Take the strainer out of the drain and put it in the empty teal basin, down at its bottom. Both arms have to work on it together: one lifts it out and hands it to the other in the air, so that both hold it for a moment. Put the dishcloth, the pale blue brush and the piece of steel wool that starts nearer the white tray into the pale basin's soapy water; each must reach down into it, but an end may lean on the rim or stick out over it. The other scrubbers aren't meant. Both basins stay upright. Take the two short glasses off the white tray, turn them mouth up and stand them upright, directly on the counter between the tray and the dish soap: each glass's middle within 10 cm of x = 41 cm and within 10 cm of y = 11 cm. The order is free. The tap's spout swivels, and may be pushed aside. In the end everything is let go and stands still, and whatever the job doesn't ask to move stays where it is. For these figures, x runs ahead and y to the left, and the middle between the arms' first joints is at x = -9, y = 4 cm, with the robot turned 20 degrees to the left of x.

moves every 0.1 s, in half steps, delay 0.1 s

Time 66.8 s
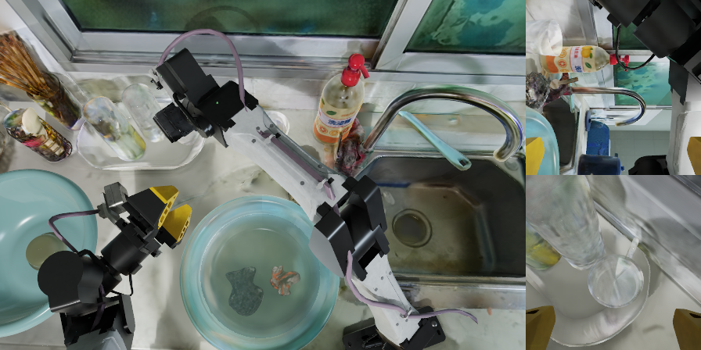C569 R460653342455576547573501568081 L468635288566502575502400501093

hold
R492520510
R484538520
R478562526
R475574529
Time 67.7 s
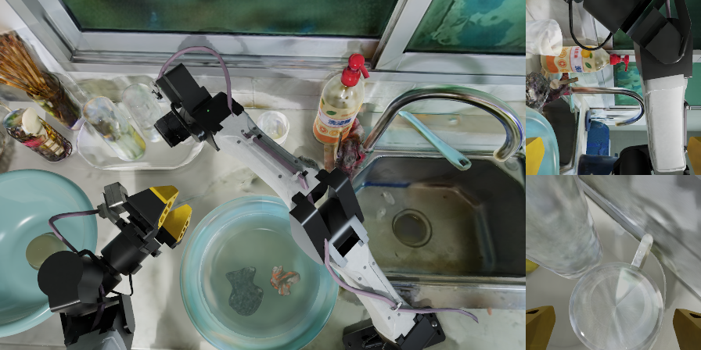C569 R455670347457577546573501568081 L468635288566502575502400501093

R493524512
R497524509
R501516504
R504516501
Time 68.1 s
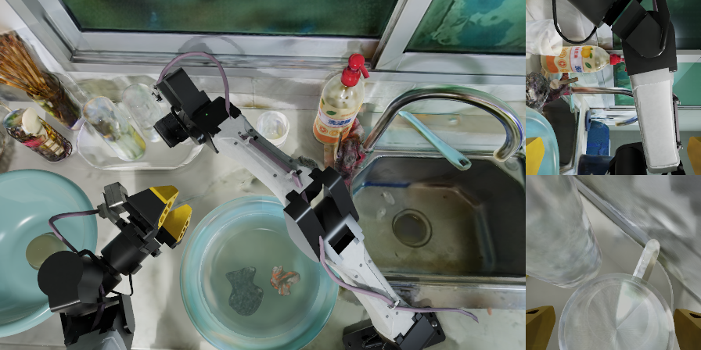C569 R454673349455576547573501568080 L468635288566502575502400501093

R507520498
R507520498
R507520498497500497495
R507520498497500497495
R507520498497500497490
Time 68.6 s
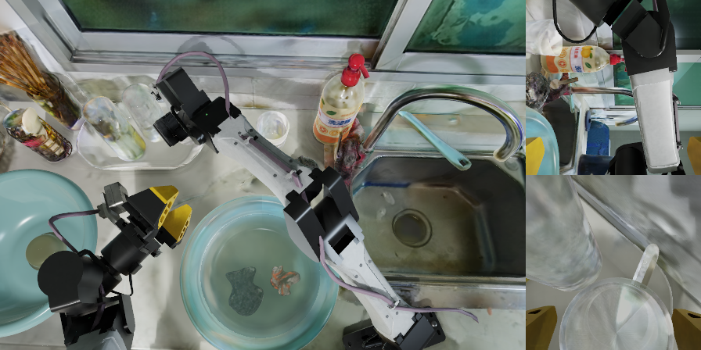C569 R453672349455575548573501568078 L468635288566502575502400501093

R506516500497500497490
R504510499498500499490
R502506501498500499490
R503506499498500499490
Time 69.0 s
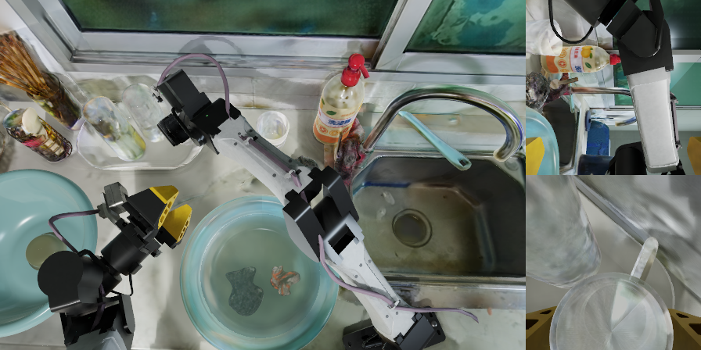C569 R454674349455576548573500568065 L468635288566502575502400501093

R503504499498500499490
R501504498498500499495
R501504496498500499495
R501504498498500499495
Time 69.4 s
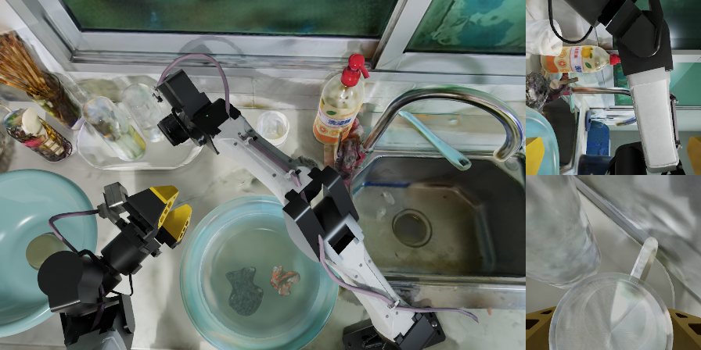C569 R453674349455576548573500568064 L468635288566502575502400501093

R501504498498500499505
R501504498
R501504498
R501504498
R501504498
R501504498
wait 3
R498486499501500503500
R498468499505500504500
R498448499506500506500
R499428502509500510500
R502402501510500512500
R500378500514500516500
R499352502517500517500
R496326505522500521500
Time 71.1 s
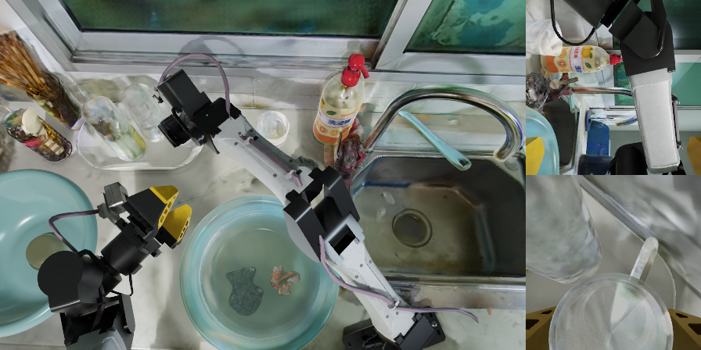C569 R454674348456577546573501568064 L468635288566502575502400501093

R493298508525500524500
R491270514530502528500
R506254502529504542500
R525264484525504554500
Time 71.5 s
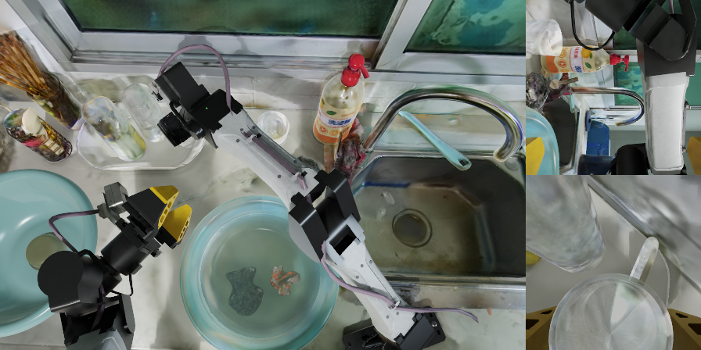C569 R455667346456578544572502569064 L468635288566502575502400501093

R563296448510506561500
R588318432498508570500
R604338425490510575500
R604352418483508577500
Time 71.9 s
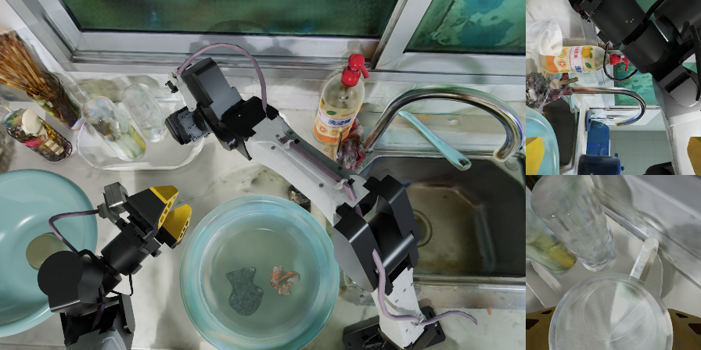C569 R465653338441567545572520566064 L468635288566502575502400501093

R600364413481504576500
R595370409480502578500
R593372406480502578500
R592376405480500578500
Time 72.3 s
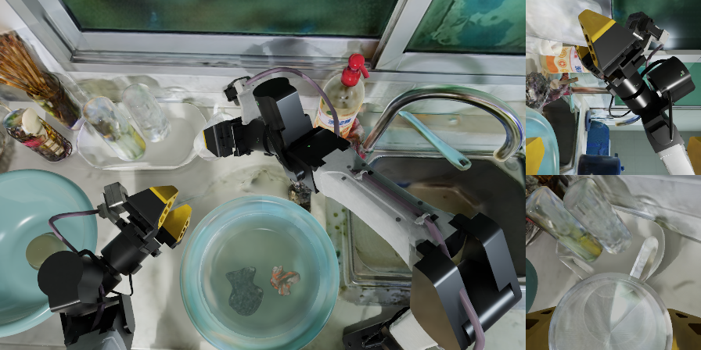C569 R483646326425552540565551556064 L468635288566502575502400501093

R576386413480500578500
R562398418478498577500
R536418430475496574500
R520436439472496573500
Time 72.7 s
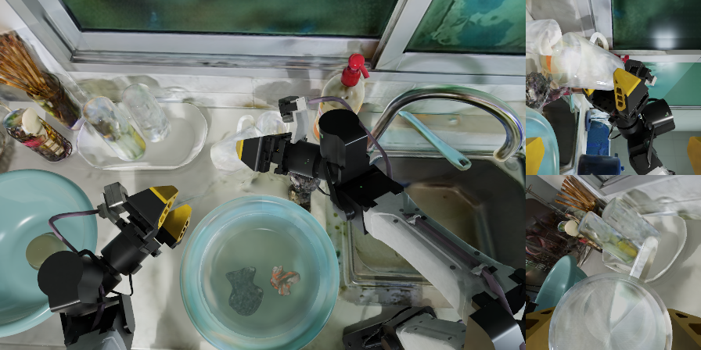C569 R495640317413530539547575547064 L468635288566502575502400501093

R498448453470496570500
R487462466465498566500
R482476481464500557500
R478490484463500548500
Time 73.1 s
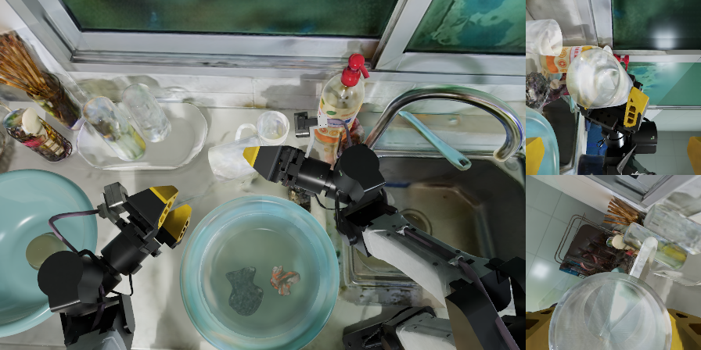C569 R497635310407501537517590539064 L468635288566502575502400501093

R486478491473502539500
R494466498483506534500
R501456503493508525500
R503452503500508519500
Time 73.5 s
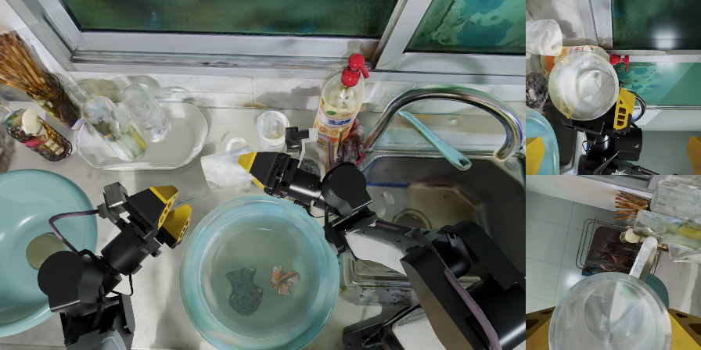C569 R493641307407491535499598520064 L468635288566502575502400501093

R506450502507508515500
R506448502510508512500
R504448499512508513500
R504448499513508511500
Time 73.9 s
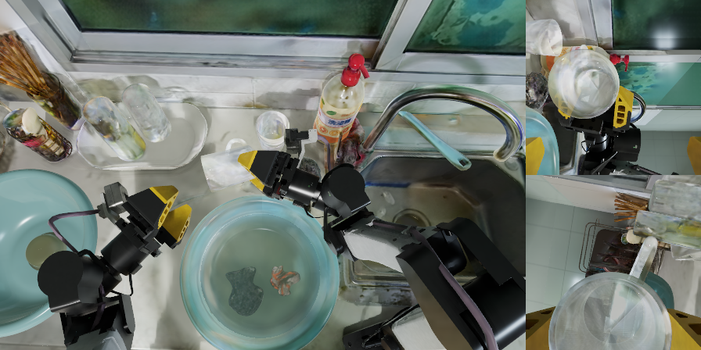C569 R493641308407491536497599517064 L468635288566502575502400501093

R504450499513506511500
R507460498510504508500
R505464498508502507500
R503476497507502505500
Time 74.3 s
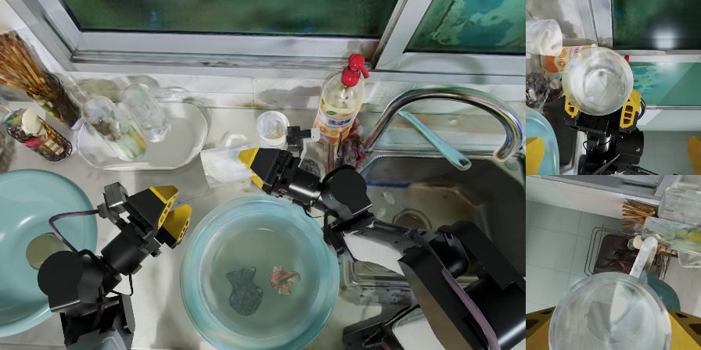C569 R493637308408486538494598520064 L468635288566502575502400501093

R501490498
hold
hold
hold
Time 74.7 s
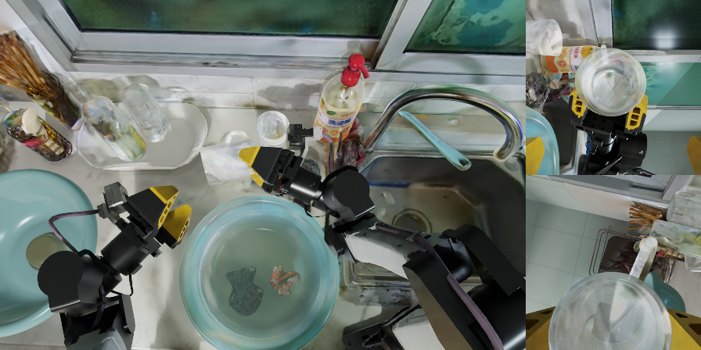C569 R493635308409484538492597522064 L468635288566502575502400501093

L512502515
L525504532
L537504552
L548500560
L547498559
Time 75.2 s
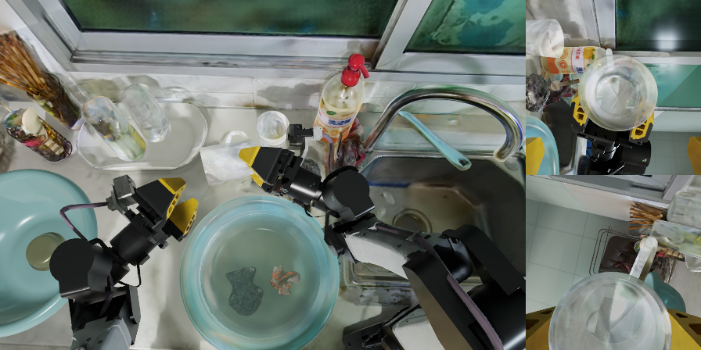C569 R493635308409484538492597522064 L472637292566503575502400502093

L542496555
L537494552
L536492547
L529494536
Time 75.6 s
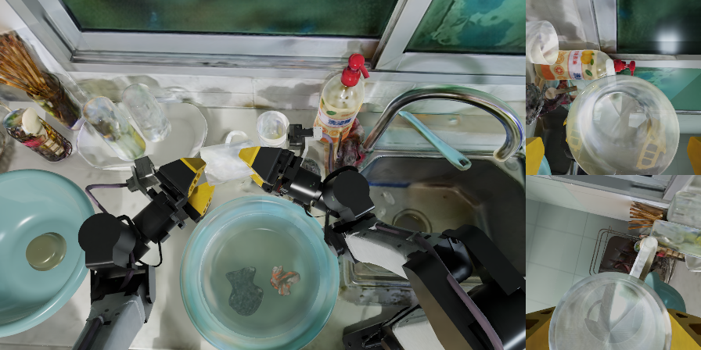C569 R493635308409484538492597522064 L478637301566503575502400502093

L524494528
L515496516
L511494510
L511496506
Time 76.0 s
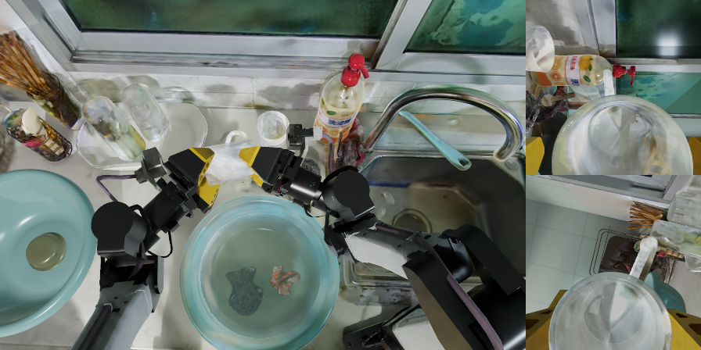C569 R493635308409484538492597522064 L481637305565503576502400502093

L511494504
L511496504502502501495
L511496504502502501495
L508496501502502501490
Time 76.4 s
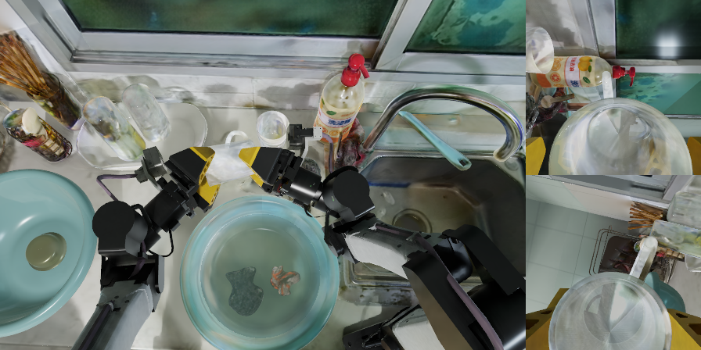C569 R493635308409484538492597522064 L481637305565503576502400502090

L506498500502500501490
L502498501502500501490
L502498501502500501490
L500500500500500500490
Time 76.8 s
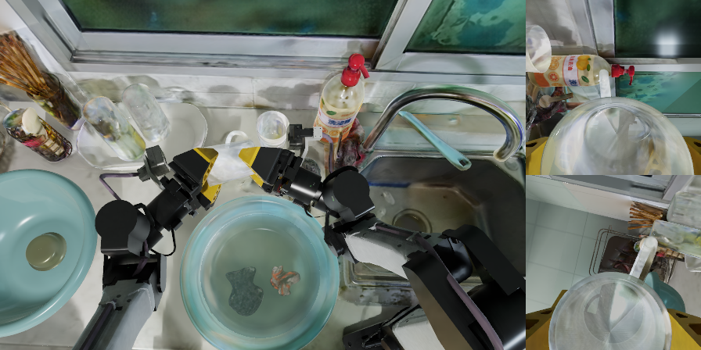C569 R493635308409484538492597522064 L482636305565502576502400501076

L500500500500500500490
L500502500500500500490
L500502500500500500490
L500502500500500500495
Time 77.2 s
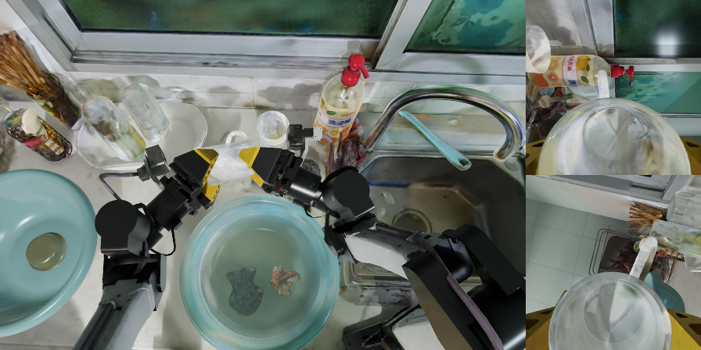C569 R493635308409484538492597522064 L482636305565502576502400501069

L500502500500500500495
L500502500500500500495
L500502500500500500505
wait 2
R500500500498498499521
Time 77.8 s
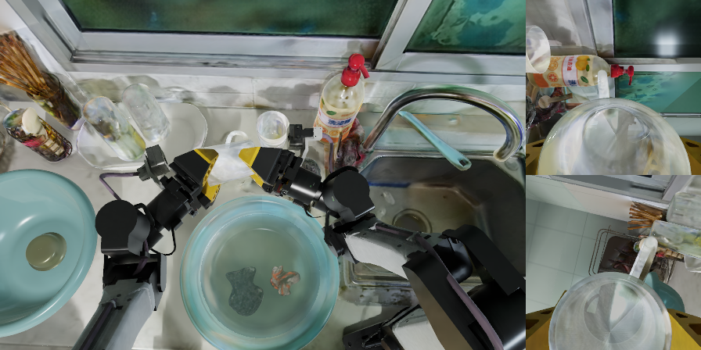C569 R494635308409484539493597523064 L482636305565502576502400501069

R498498499498498499521
R498500499498498499512
L499490496
R497504501 L499490496
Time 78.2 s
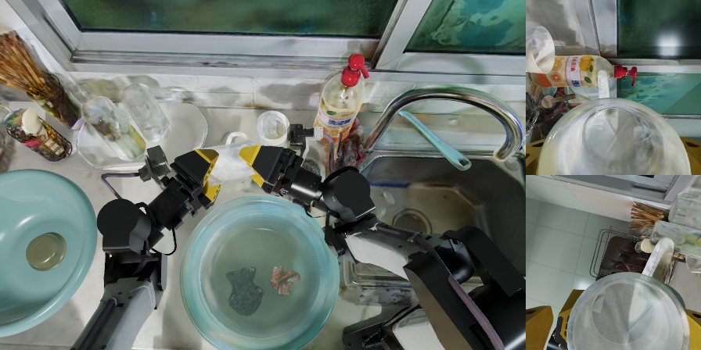C569 R494634308409484538492597523084 L482638306565503576502400502069

R499504502 L499490496
R522502510 L480490491
R544500518 L461492484
R570502519498502493500 L465498490500504517500
R583504513499502485500 L472504494499508532500
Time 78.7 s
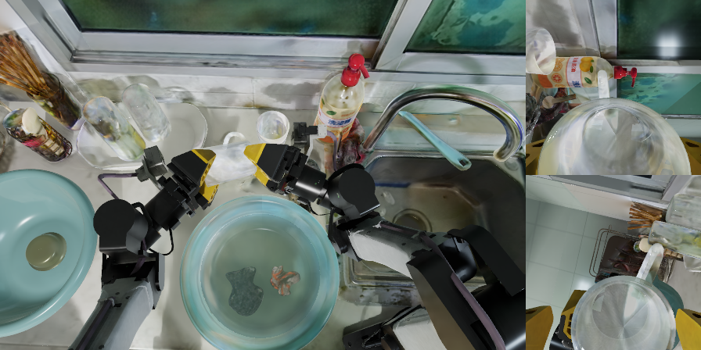C569 R496635308409484538493597522084 L481638306565503576502400502069

R581510489501500467500 L497496508506516549500
R574518471505500451500 L510470520520522562500
R570512459516498444500 L515460529528526570500
R569500463527496442500 L516460533531526573500
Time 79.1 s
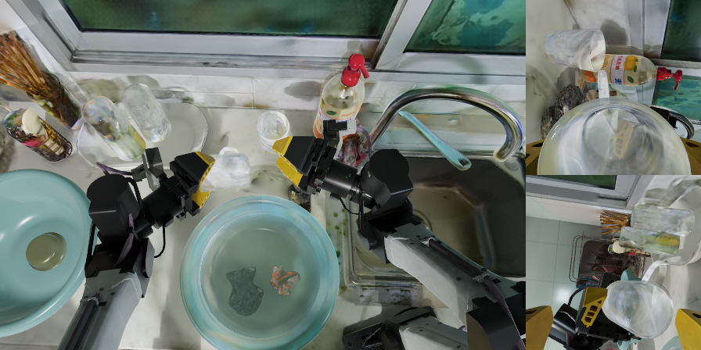C569 R509637311409504542508599509084 L478647306565527570519404520069

R568490478534496440495 L521470537529528574500
R569482487540494438495 L519486541524526575500
R569482493540494436500 L515504546518524573500
R573488499539496433500 L512516545512522572500
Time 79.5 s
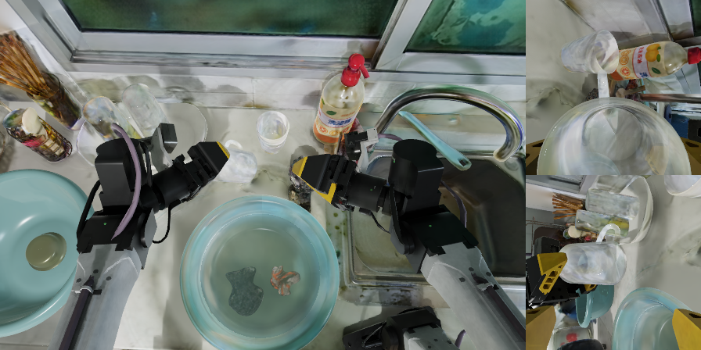C569 R522641301415537538542591506080 L482644310560550562557419510069

R576494502536498430500 L509516546510522572500
R582500504532500429500 L508514548508522571500
R583504505528500427495 L508516550508520571500
R588506504525502426495 L506520549506520570500
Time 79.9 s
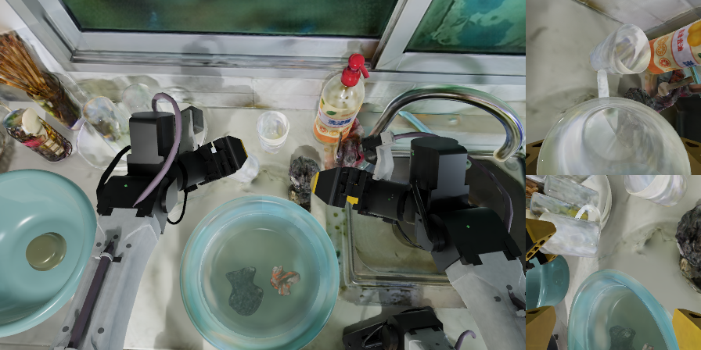C569 R532641296430560539569572512079 L485648315545570555583444503069

R590508503521502425500 L504538548503518569500
R593508502516504425500 L501554551503516569500
R593510502514504426500 L497566550501514562500
R592510499512504426500 L493572544499512557500
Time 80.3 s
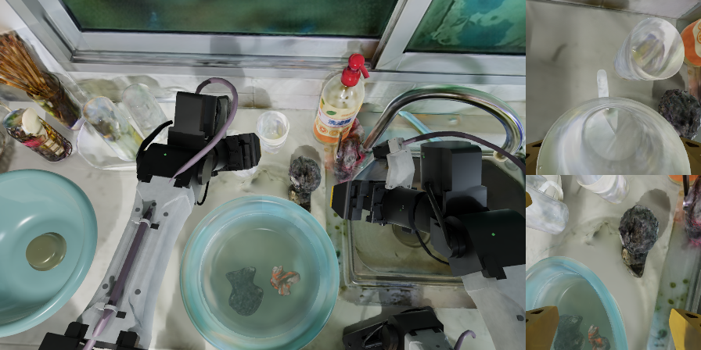C569 R542643293451576542587548515075 L488653320527581551596472494069

R584508498509504433495 L490572535501508545500
R575504497509504439495 L488568528502504537500
R561502501507504451500 L489562519503502522500
R548500502505502462500 L490566509499500515500
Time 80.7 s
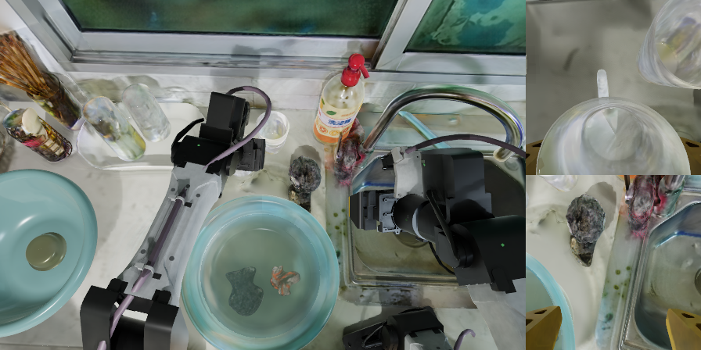C569 R553645291477586545597518514071 L488665325510586549599495487069

R532498505503502474500 L490566498495500509500
R521498506502500482500 L493566491492500505500
R513496505502500488500 L495552490492500504500
R511496506503500492500 L496538492494498504500
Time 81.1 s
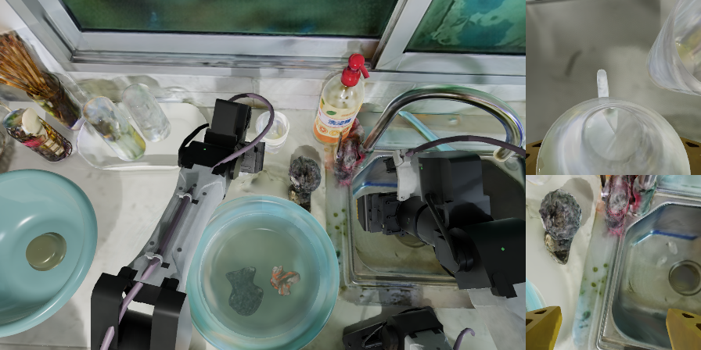C569 R558645290490588546599505513071 L488672327507586551599500486069

R507496505503498492500 L496528494495498502500
R507498505500498494500 L496526494
R504498506 L496528492495500502500
R502498505 L496528492495500502500
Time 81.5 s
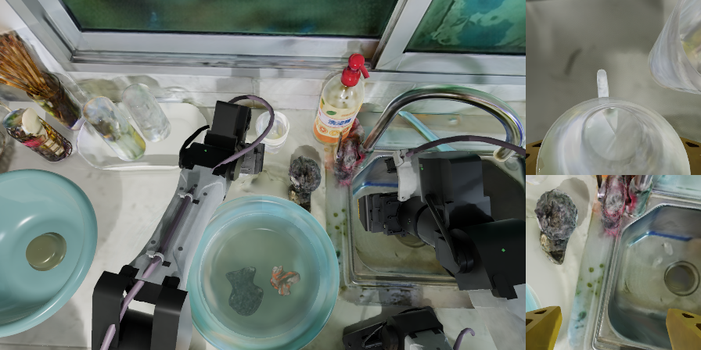C569 R559645290492588547599502514071 L488673327506586551599501486069

L496524492495498502500
L497516497
L500506500
hold
